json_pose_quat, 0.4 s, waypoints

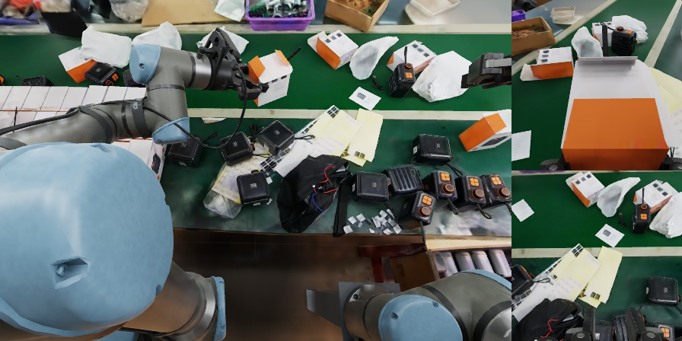R 377 -337 431, 50 1 -87, 0 -100 -1, 30. L 579 17 214, 39 -74 -55, -89 -46 -1, 62. Camera 76 8 752, 40 2 -92, 2 -100 -2
{"right": {"position": [0.377, -0.337, 0.431], "rotation": [0.007, -0.966, 0.001, -0.260], "gripper": 0.030}, "left": {"position": [0.579, 0.017, 0.214], "rotation": [0.244, 0.750, -0.459, 0.409], "gripper": 0.062}}

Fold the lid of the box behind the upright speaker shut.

{"left": {"position": [0.565, -0.185, 0.188], "rotation": [0.319, 0.655, -0.583, 0.360], "gripper": 0.023}}
